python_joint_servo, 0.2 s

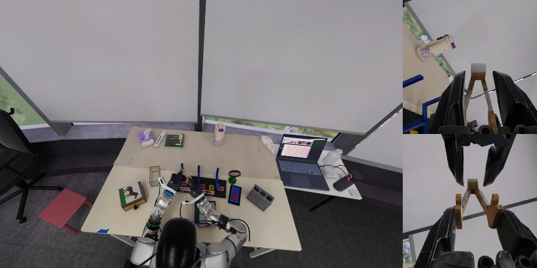R joints -47 -46 63 -21 -36 29 -26, 335 14 220, 69 61 38, -28 -26 93, 38. L joints -24 10 -4 -30 -90 14 30, 361 61 242, 92 -35 18, -28 -26 92, 29. Camera -56 -62 1019, 67 3 -74, 8 -100 3
right.servo_j([-0.824, -0.800, 1.104, -0.374, -0.636, 0.500, -0.456])
right.gripper.move(0.038)
left.servo_j([-0.413, 0.182, -0.067, -0.521, -1.576, 0.242, 0.516])
left.gripper.move(0.029)

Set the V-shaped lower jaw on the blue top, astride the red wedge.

right.servo_j([-0.821, -0.797, 1.108, -0.371, -0.639, 0.496, -0.463])
right.gripper.move(0.000)
left.servo_j([-0.291, 0.202, -0.054, -0.637, -1.603, 0.247, 0.518])
